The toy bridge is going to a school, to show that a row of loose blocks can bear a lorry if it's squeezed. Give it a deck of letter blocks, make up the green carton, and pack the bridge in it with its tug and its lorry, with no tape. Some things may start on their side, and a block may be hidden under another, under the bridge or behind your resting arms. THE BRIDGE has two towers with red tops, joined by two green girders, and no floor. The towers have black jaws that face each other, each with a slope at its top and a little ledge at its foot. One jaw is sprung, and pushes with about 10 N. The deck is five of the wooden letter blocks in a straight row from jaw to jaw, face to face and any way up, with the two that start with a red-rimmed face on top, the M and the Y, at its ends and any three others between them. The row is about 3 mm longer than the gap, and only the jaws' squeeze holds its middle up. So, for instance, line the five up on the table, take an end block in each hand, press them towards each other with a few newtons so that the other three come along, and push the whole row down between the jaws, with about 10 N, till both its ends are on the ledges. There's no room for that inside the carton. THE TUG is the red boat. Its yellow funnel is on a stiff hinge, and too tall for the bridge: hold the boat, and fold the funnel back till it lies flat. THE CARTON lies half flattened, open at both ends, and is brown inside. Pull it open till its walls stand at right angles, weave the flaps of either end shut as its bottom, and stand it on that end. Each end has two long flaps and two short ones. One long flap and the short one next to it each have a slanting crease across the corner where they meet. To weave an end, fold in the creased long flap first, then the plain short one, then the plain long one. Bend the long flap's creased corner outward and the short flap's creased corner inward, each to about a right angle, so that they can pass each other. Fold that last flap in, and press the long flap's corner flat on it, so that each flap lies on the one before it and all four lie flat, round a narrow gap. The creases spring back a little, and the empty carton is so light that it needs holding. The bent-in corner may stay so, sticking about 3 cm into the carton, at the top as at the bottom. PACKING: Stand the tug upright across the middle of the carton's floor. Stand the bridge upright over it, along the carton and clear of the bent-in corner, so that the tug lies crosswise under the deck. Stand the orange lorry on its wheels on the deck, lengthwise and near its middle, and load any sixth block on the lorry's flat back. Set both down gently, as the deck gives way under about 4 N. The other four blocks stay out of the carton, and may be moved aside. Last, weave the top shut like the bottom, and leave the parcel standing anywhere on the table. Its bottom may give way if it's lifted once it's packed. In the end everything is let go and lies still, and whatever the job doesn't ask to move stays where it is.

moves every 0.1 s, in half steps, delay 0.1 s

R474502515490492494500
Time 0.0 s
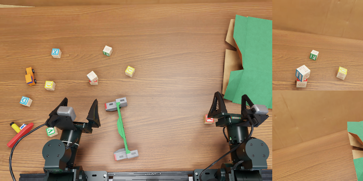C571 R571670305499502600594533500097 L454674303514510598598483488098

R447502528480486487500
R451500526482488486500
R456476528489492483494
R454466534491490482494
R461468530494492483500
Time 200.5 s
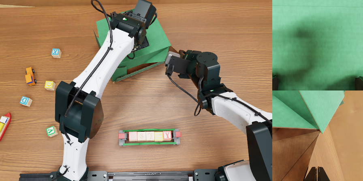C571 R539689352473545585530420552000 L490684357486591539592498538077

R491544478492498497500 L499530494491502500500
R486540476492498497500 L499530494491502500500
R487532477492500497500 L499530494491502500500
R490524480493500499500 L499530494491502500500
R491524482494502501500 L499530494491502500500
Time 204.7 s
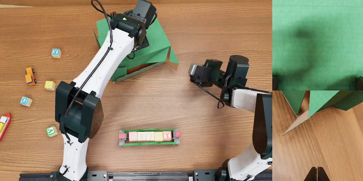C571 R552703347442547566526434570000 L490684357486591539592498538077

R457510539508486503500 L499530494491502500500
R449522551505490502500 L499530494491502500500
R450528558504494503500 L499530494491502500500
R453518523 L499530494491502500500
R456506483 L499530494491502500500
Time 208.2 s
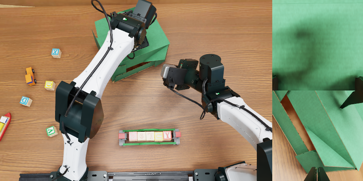C571 R525684337438547563523434572000 L490684357485591539592499539077

R504476509507498501500 L501528493491502500500
R503482505507496501500 L501530493491502500500
R499492503 L501528493491502500500
R498496501 L501528493491502500500
L501528493491502500500
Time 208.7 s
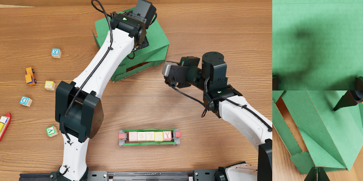C571 R525681338437545563522432570000 L490684357485591539592499539077

L501528493491502500500
L501528493491502500500
L501528493491502500500
R486518516498496501500 L501528493491502500500
R469536533496492500500 L501528493491502500500
R453556545493494499500 L501530493491502500500
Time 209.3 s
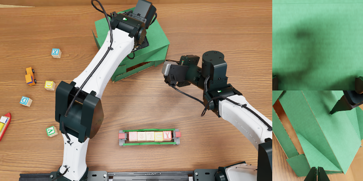C571 R524680342435542564522431569000 L490684357485591539592499539077

R445570542491496495500 L501528493491502500500
R451556528492498497500 L501528493491502500500
R486564507489502496500 L501528493491502500500
R518578491488506497500 L501528493491502500500
R535600481482506495500 L501528493491502500500
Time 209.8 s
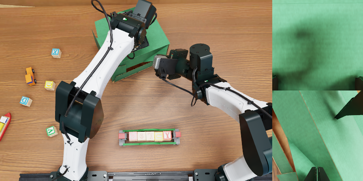C571 R517686348433542562520430569000 L490684357485591539592499539077

R531602472478504495500 L501528493491502500500
R524584490482502495500 L501528493491502500500
R511554513493500499500 L501528493491502500500
R507554523 L501530493491502500500
R503554530495500498500 L501528493491502500500
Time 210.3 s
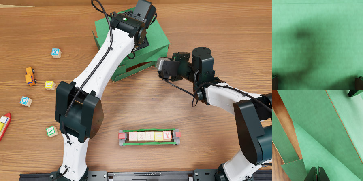C571 R521695351434543562521432570000 L490684357485591539592499539077

R501546524494500496500 L501528493491502500500
R500544518492502497500 L501528493491502500500
R498538514491502495500 L501530493490502498500
R496536511491502495500 L503528492490502498500
R493532508491502495500 L503528492490502498500
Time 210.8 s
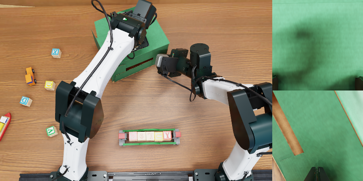C571 R520698355434543561520432570000 L490684357485591539592499539077

R490532507494502496500 L503528492490502498500
R493532504494502496500 L503528492490502498500
R496532502493502495500 L505528491490502498500
R499528471493502495500 L505528491492502497500
R502524441494504496500 L505528491492502497500
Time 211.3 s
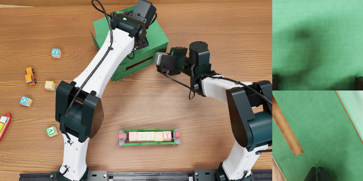C571 R520698356434543561520432570000 L490684358484591539592499539077

R504524440494504496500 L505528491490502498500
R520514432491502495500 L505528491490502498500
R542504435492504497500 L505528491492502497500
R552504433490504498500 L505528491492502497500
R562508445490502498500 L505528491490502498500
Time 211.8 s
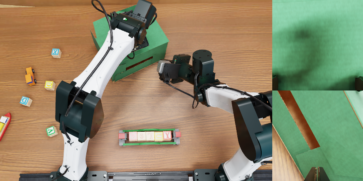C571 R524695347435543562521431570000 L490684358484591539592499539077

R568514453490500498500 L505528491490502498500
R572508465493498499500 L505528491490502498500
R566502470497496499500 L505528491492502497500
R541504474497492499500 L505528491490502498500
R531508476496492500500 L505528491490502498500
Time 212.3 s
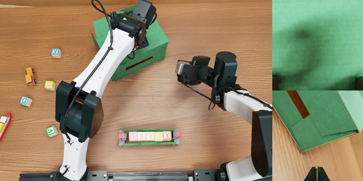C571 R540692345437543565523431568000 L490684358484591539592499539077

R527512482496492500500 L505528491492502497500
R529504490 L505528491492502497500
R524498495 L505528491490502498500
R517494498 L505528491490502498500
R513494500 L505528491490502498500
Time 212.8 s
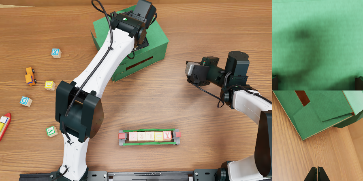C571 R546692344436544563522432570000 L490684358484591539592499539077

R513498498 L505528491492502497500
R513500498500498500500 L505528491492502497500
R513500498 L505528491490502498500
R510502497 L505528491490502498500
R505502497 L505528491492502497500
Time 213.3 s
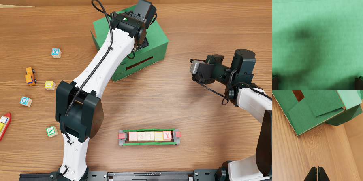C571 R549690345436543563521431569000 L490684358484591539592499539077

R500506496 L505528491492502497500
R499508494 L505528491490502498500
R499508494 L505528491490502498500
R499508494 L505528491492502497500
R497508495 L505528491492502497500
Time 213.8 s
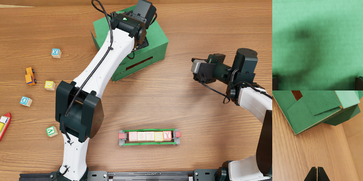C571 R550690345435543563521431569000 L490684358484591539592499539077

R497506495 L505528491490502498500
R498506496 L505528491490502498500
R498506496 L505528491492502497500
R498506496 L505528491492502497500
R499504498 L505528491490502498500
R499504498 L505528491490502498500
R499504498 L505528491492502497500
R499504498 L505528491492502497500
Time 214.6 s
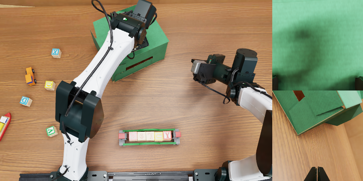C571 R550690345435544563521431570000 L490684358484591539592499539077

R499504498 L505528491490502498500
R499504498 L505528491490502498500
L505528491492502497500
L505528491492502497500
L505528491490502498500
R522496509 L514520482496502500500
R545488520496498500500 L524510475499502503500
R560464533500498500500 L527508465504498505500
R562440541511498499500 L531504454508496503500
R541446529513496498500 L530504452
R519468517511496499500 L533500448504498500500
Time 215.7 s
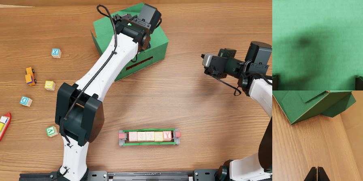C571 R560685349436545562522433571000 L492684355479587545591501541077

R504488509506496499500 L532500447507496501500
R501494506 L531500440510496502500
R504494507 L532502438511496504500
R504496507 L529506441512498503500
R504496507 L527508445512498503500
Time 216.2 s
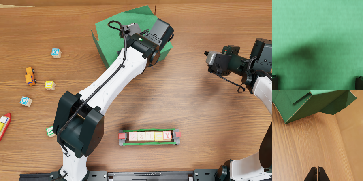C571 R560684349435544562521432570000 L496683347474581552590501543077

R504496507 L525510446513498505500
R504496505 L524512448512498503500
R504498503 L522512449513500505500
L519514453513498505500
L517514456515498504500
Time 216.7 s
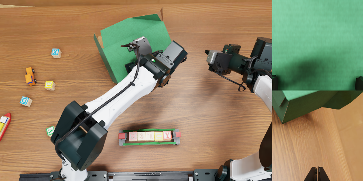C571 R561683350435543562521431569000 L501684338470574561591502542077

L513514458517498503500
L508516463517496503500
L505508464521494506500
L507498474527494509500
L507496479531496514500
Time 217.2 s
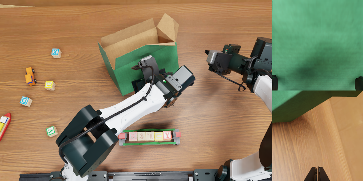C571 R561683350435543562521431569000 L506695327469572562591504541077

L504490485536496514500
L502480486537496513500
L499462498535494508500
L497450508530494503500
L510428497528496498500
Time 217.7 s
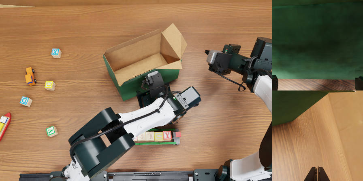C571 R561683350435543562521431569000 L508702322464565567591507542077

L527412478527498496500
L545396465528498493500
L551392482531498485500
L540380496532496480500
L522372500529496482500
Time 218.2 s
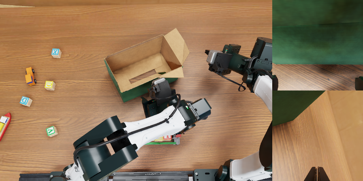C571 R561683350435543562521431569000 L512696313462563568591509541077

L521356498531498481500
L521360503530500479500
L518348505527500478500
L511340504524498481500
L509332500522498481500
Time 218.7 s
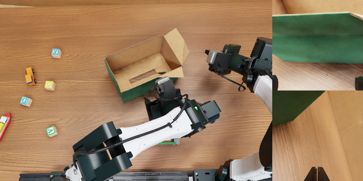C571 R561683350435543562521431569000 L513682310460563567589510544077

L512360503523500478500
L490378516509494478494
L464386526494490483494
L444390536484488477487
L430402543481490474490
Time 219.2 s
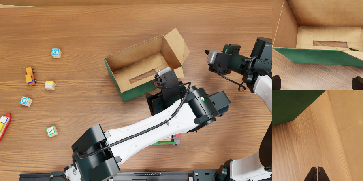C571 R561683350435543562521431569000 L511668312460569560587508549066

L437418531485496478500
L434426525487502477491
L427440524485504478491
L419448526484504481500
L414454529487508477491
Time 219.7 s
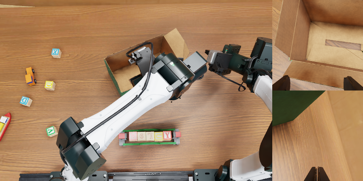C571 R561683350435543562521431569000 L498665318463584540583510554053

L422460527489510477491
L426456522491512478495
L444454514498512483500
L458460509503514483491
L464464509507514483491
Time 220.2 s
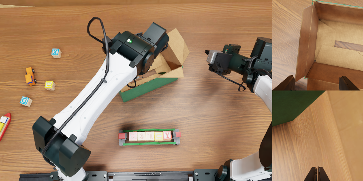C571 R561683350435543562521431570000 L486667323476593528585507552039

L462464509510512484495
L463460507512510488500
L469458504513508489500
L470456506514506491500
L470456508514506493500
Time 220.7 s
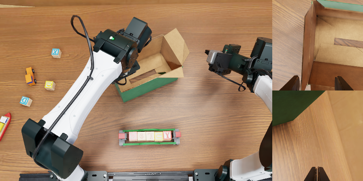C571 R561683350435543562521431570000 L483670325485596524587501550035

L469456509516506492500
L470456506516506492500
L473450504518504496500
L479448503519504498500
L483446502520504499500
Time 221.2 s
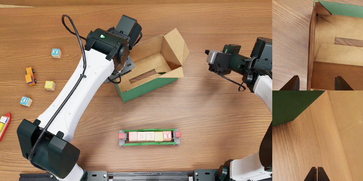C571 R561683350435543562521431570000 L481672326490597522587499548035

L481446502520502499500
L479446503521502501500
L479446503521500501500
L479450503519500502500
L482466504512500503500
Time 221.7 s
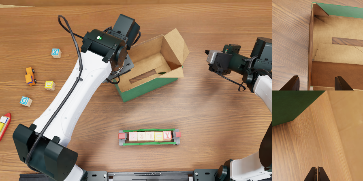C571 R561683350435543562521431570000 L480667326491596527588495547035

L489482505508500503500
L495492504
L499496503
L500496500
hold
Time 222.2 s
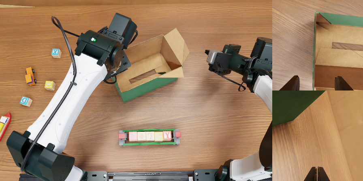C571 R561683350435543562521431570000 L478666326490595530588495547035

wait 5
L499478498503502501500
L496458497505504502500
L496488495505504502505
L496524497505506502505
L496542493
L494556496492504506500
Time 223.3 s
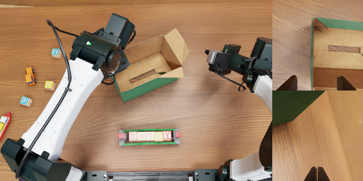C571 R561683350435543562521431570000 L478664326491593535589491545039

L494554505494502505500
L493552508494500505500
L491548504494500505500
L491544504494500505500
L491544504493500504500
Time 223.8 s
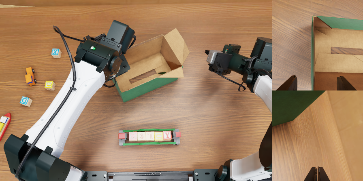C571 R561683350435543562521431570000 L478671328491593535589492544039

L491542504493500504500
L493540504491500504500
L494540501491502504500
L495542503493502504500
L494546501491500504500
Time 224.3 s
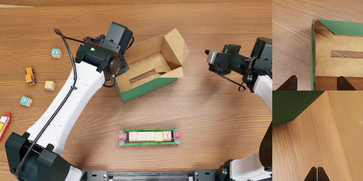C571 R561683350435543562521431570000 L477674329491593536589491544039

L495538498491500504500
L496532497491500504500
L496530497491500504500
L496530497491500504500
L496530497491500504500
L496530497491500504500
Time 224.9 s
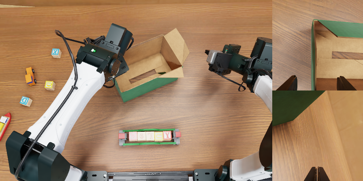C571 R561683350435543562521431570000 L477676329491593536589492544039

L496526497493500504500
L497516499
L498506501
hold
hold
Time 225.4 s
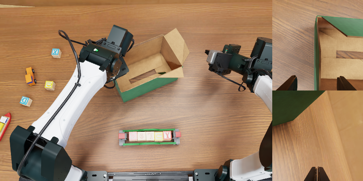C571 R561683350435543562521431570000 L476679329490594533589494545039

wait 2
R495470498494502501500 L500500500500500500460
R489442496490506503500 L500500500500500500460
R485410501492508502500 L500500500500500500486
R489406505500510500500
R479402503496510502500
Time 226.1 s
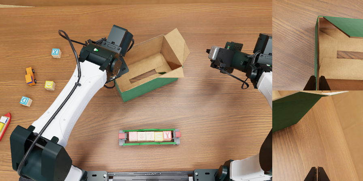C571 R560675350436547561524437574000 L476679329489594533589494545003

R474412497487514504500
R470404497483516506500
R476412501489514505500
R469416500487518504500
R458422496478520506500
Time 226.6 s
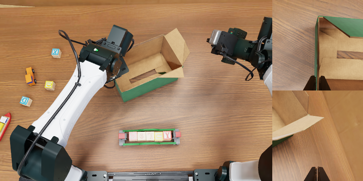C571 R556661349438552558531448580000 L476679329489594533589494545003

R454424496479522508500
R444432503477526507500
R434452506466532508500
R425458505464536509500 L504492513503508496498
R427470509464540509500 L509484527505518493498
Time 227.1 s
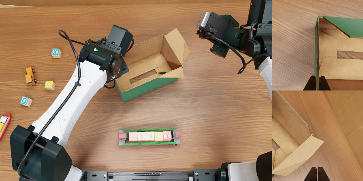C571 R542648348441560554541465584000 L476679329490594533590494544003

R448486507468538507500 L510482531507520492498
R448488507470540506500 L511482528508526485498
R441488507471542505500 L515484526508530480498
R447490506478536504500 L514486515506526481498
R445504507478540504500 L520496513503530479498
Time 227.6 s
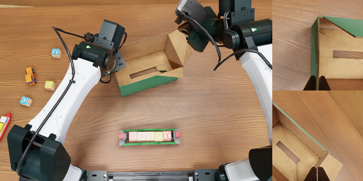C571 R527645348448569551556483581000 L476678336499592538594487533003

R443516506475546503500 L527500518501536475498
R445546502474544502500 L526498512500530478498
R461568501476544501500 L525500501497522486498
R477582502478542500500 L524498495499514489498
R488582497479536497500 L518496496500510491498
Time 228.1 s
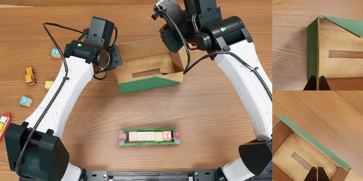C571 R516650348456574551572494570000 L477679339512592539595479521003

R492596497480532496500 L516496497498508492498
R496602497486530498500 L515496495499506494498
R496612493486530498500 L512496497499504494498
R501586488485524496500 L507496496
R502580490491518495500 L504496498
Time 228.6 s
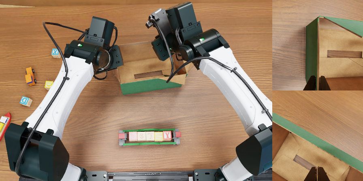C571 R514667348464579550581501558000 L479679338516591538595476519003

R504586494496512497500
R505592487493508495500
R506586481493506495500
R503576488496504495500
R504564485495504494500
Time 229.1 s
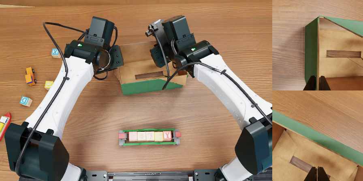C571 R515679348464578551583501556000 L479679338516591537595475518003

R504550485495504494500
R501514511499506498500
R500490531502506499500
R499480538504506500500
R497470539505504502500
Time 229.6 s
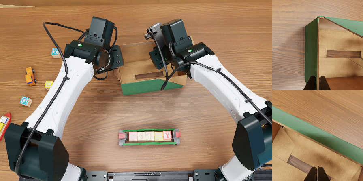C571 R514681351465579550583501556000 L479679338516591537595475518003

R502472537504504500500
R502478537
R501482533
R501482533
R500482531
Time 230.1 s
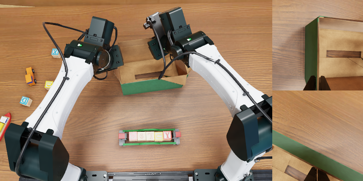C571 R513677356466579551584502554000 L479679338516591537595475518003

R501484529
R502488523
R502492521
R502496523
R501500524
